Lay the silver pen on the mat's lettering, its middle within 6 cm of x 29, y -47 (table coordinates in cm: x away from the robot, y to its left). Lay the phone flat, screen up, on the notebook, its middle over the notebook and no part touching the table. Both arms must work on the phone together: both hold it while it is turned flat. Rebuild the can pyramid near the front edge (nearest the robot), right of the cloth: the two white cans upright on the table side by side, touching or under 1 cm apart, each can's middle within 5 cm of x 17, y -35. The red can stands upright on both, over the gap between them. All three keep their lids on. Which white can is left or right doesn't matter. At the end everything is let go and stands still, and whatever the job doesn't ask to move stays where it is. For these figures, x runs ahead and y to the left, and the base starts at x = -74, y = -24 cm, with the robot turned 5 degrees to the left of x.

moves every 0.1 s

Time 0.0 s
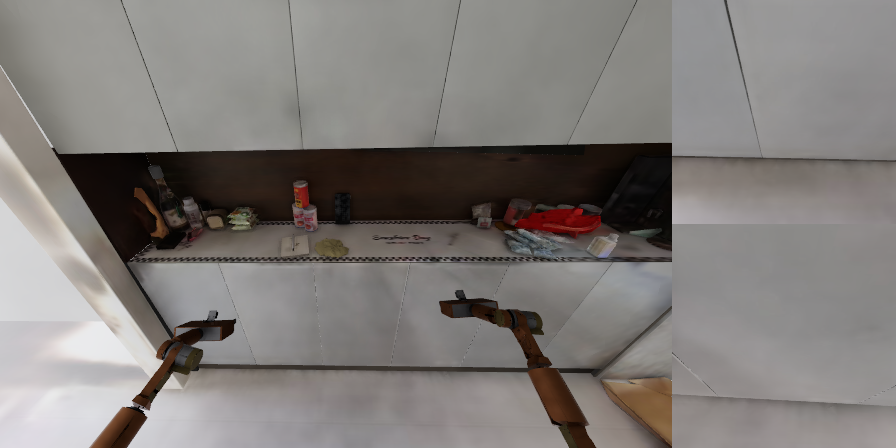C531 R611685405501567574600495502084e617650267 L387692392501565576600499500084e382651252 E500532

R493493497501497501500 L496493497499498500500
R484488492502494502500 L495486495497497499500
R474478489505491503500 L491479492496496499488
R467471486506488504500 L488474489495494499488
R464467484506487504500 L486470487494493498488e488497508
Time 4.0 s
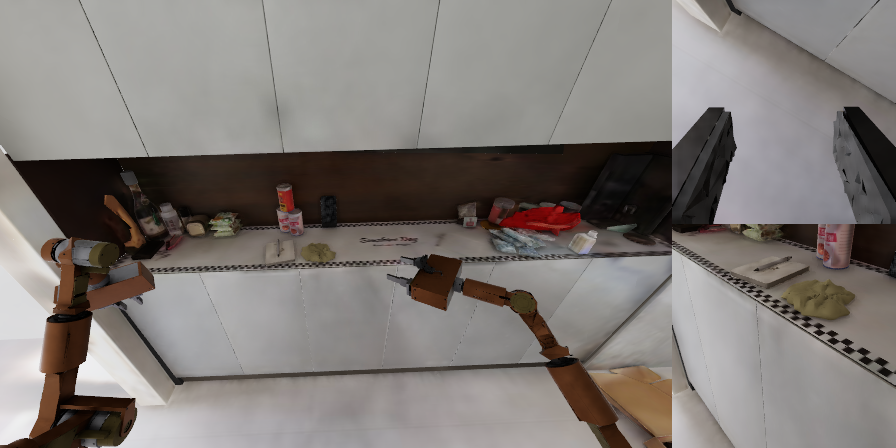C531 R541614377422517560561500579084e632647271 L353632363479592532585500553028e367637297 E500532

B518493481
B518493481
B518492481
B518492481
B518492481
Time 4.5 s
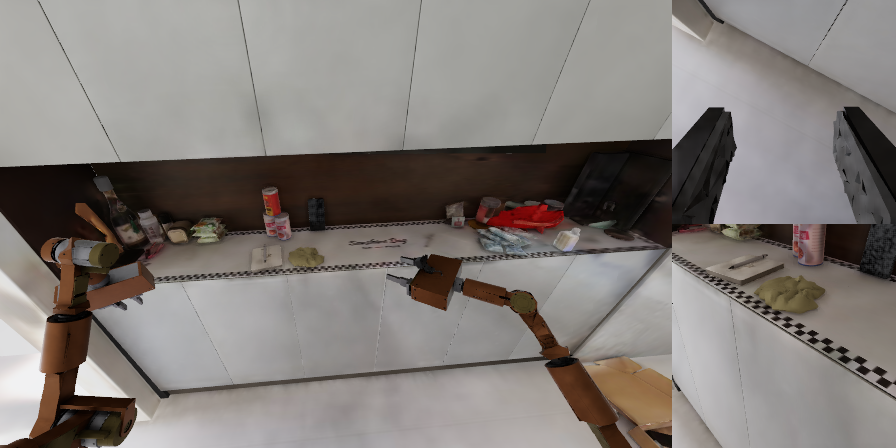C531 R539617376421517559560500580084e630650270 L350634359479592532584500553028e365640294 E500532

B518492481
B518492481
B518492480
B518493480
B518493481
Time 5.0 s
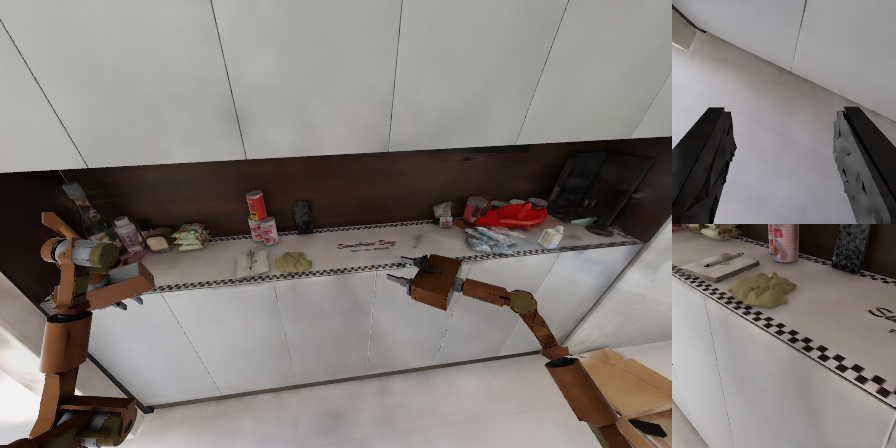C531 R541613382421517559560500580084e633646277 L352630365479592532584500554028e368636299 E500532

B518493481
B518493481
B518492481
B519492481
B519492481
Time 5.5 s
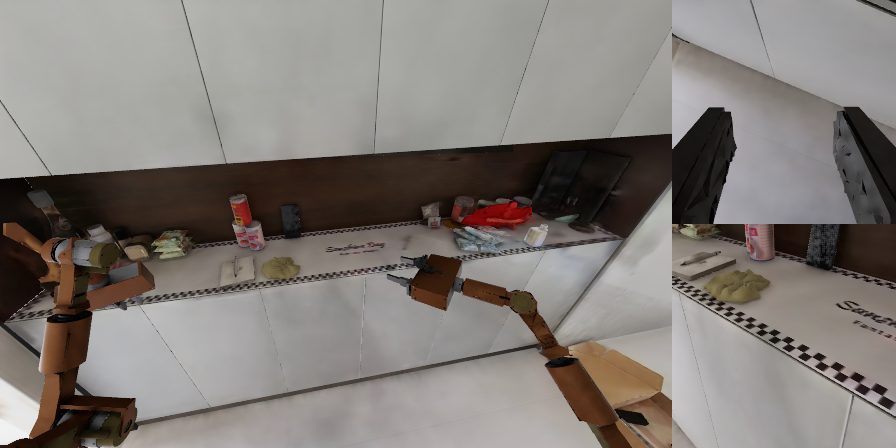C531 R541614383421517558559500581084e634646278 L353631364479592532584500554028e369636299 E500532

B519492481
B518493481
B518493481
B518493481
B518493481
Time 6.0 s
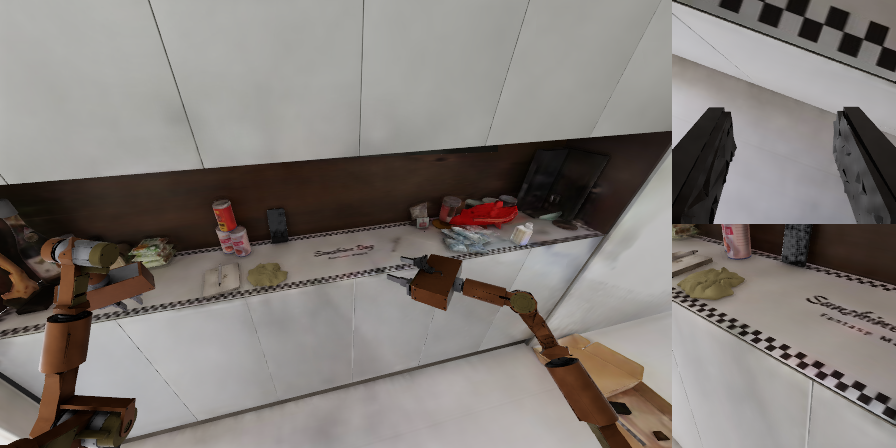C531 R543615374421517559560500580084e635647268 L354632358479592532585500553028e370637292 E500532

B518492481
B518492481
B518492481
B518493481
B518493480
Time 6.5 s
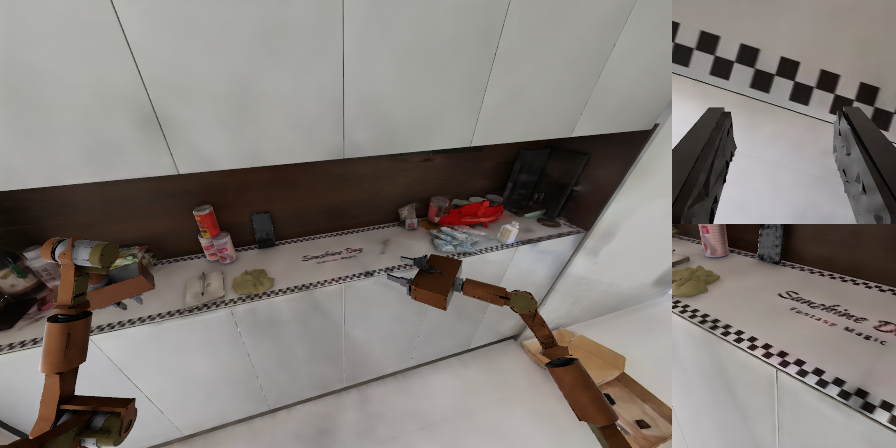C531 R541616380421517559560500580084e633648274 L353633364479592532585500553028e368638298 E500532

B518493480
B518493481
B518493481
B518493481
B518493481
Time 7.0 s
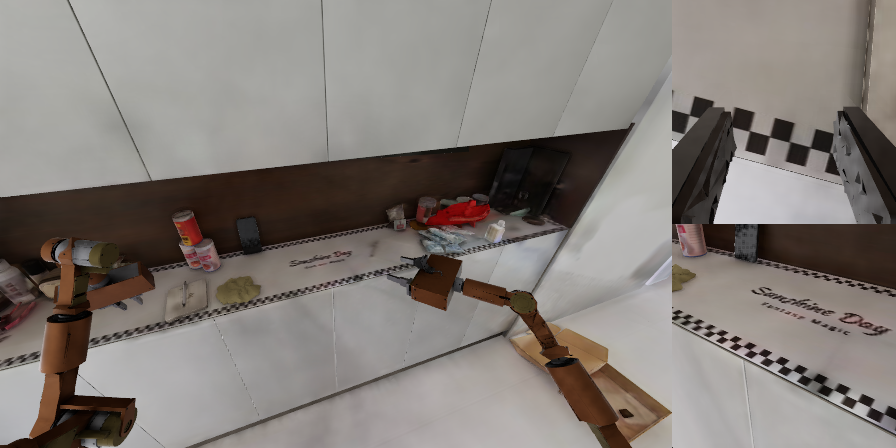C531 R542612380421517559560500580084e634644275 L353629363479592532584500554028e369634297 E500532

B518493481
B518492481
B518492481
B518493481
B519493481
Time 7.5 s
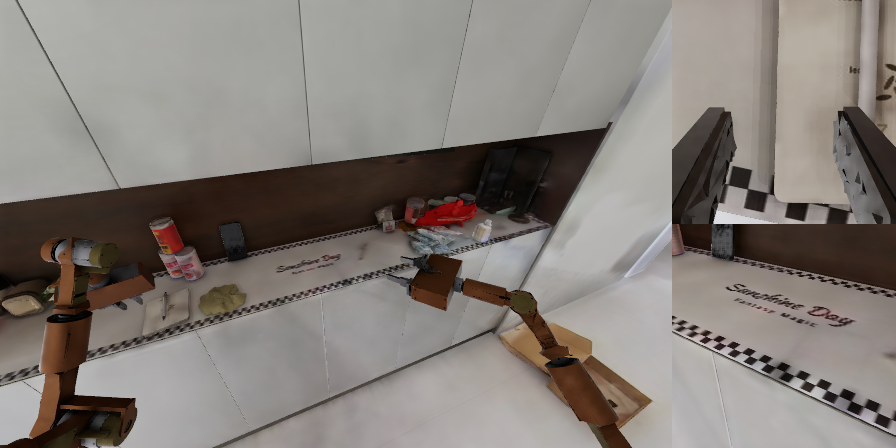C532 R539615376422517560561500580084e630648270 L351632361479592532585500553028e365638295 E500532

B519493481
B514495486
B509497491
B505498495
hold
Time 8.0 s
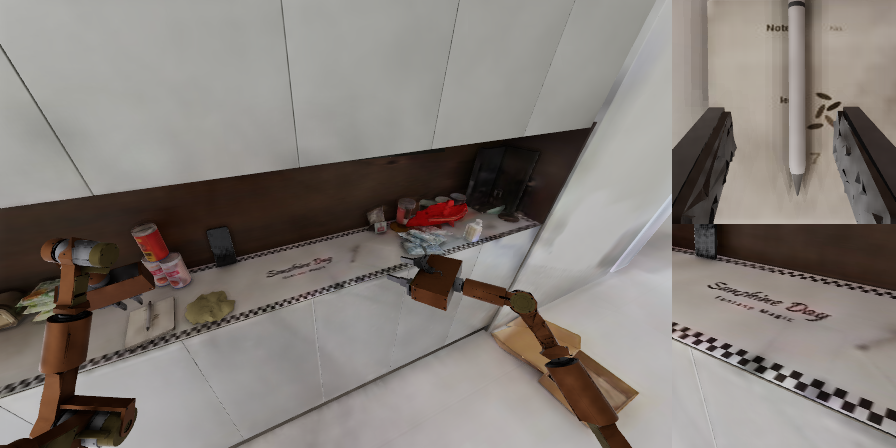C531 R543618378420517558559500581084e636651273 L354635359479592532584500555028e371641293 E500532

hold
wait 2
L500516504499500499500e503505493
L499547510496500497500e509514480
L500554508494500496500e510514478
L500528502496500498500e505507490
